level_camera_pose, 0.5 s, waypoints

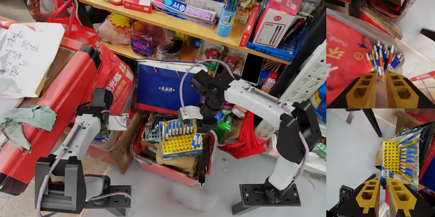R 125 831 375, -31 92 -26, -19 21 96, 11. L -242 873 407, -20 93 30, 8 32 -94, 14. Camera 959, 0 87 49, 100 0 0
R531708344469592474481521596011 L439718352480593530508532406014

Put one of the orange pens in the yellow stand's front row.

R531707344469592474481521596000 L439720359481590539513541410014
